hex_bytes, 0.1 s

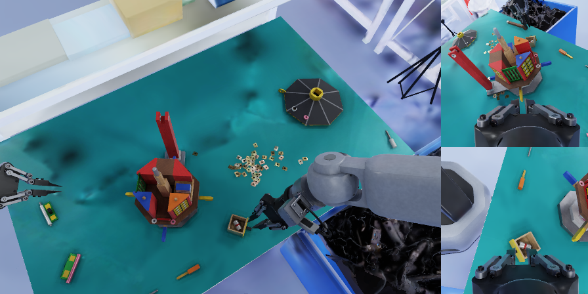R 84 822 187, -47 88 -8, -66 -29 70, 19. L -365 661 228, 70 70 17, -10 32 -94, 10. Camera 906, 0 89 45, 100 0 0

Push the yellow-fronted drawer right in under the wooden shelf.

7EC7E67F97A281E8D6C94800800800800800800E65
